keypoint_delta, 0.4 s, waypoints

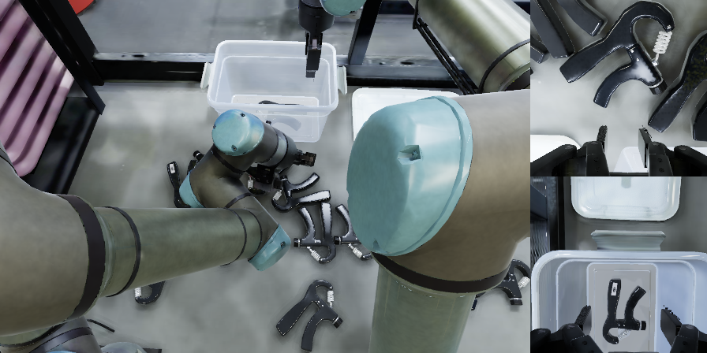R 95 562 612, 0 100 -1, -7 -1 -100, 73. L 67 685 418, 41 85 34, -88 27 39, 35. Camera 765, -2 88 48, 100 2 0

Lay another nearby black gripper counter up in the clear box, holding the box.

R500500500500500504500500495 L523524459517471539497501504
